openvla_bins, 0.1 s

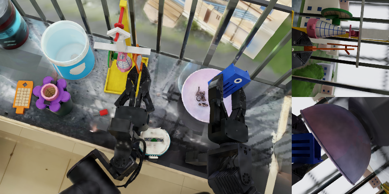R 206 -39 824, 9 -91 40, -82 -29 -50, 56. L -13 -73 855, 16 -94 29, 98 12 -15, 10. Camera 891, 0 -29 -96

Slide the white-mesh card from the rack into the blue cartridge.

128 128 128 128 128 128 36 130 128 127 128 129 127 0
